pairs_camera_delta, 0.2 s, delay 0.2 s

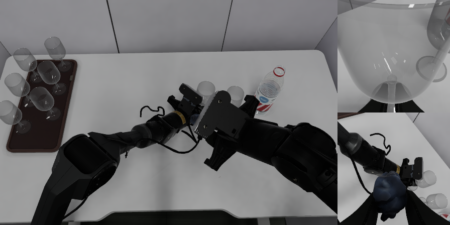R 79 24 568, -42 -14 89, 55 -82 14, 28. L 103 -17 932, 58 -29 76, 73 61 -32, 7. Camera 866, 0 -47 -88

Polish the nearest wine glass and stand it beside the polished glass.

R: position x=+0 y=+0 z=+0 grip=-28 | L: position x=+5 y=+2 z=+2 rotation rx=+0.1 ry=+0.0 rz=-0.2 grip=-7
